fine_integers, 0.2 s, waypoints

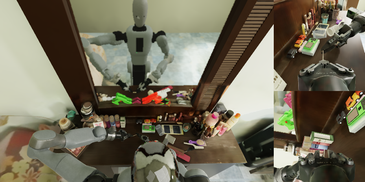R 407 34 106, 64 74 -23, 0 -29 -96, 25. L 399 76 99, 22 -77 -60, -96 -27 0, 1. Camera -99 54 1228, 65 -1 -76, -1 -100 1
40676,3446,10572,-17840,4758,-6401,2488,39856,7629,9851,19221,-14606,9610,101

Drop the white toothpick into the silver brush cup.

40794,3706,10309,-17944,4666,-6372,0,39857,7632,9849,19246,-14601,9595,0
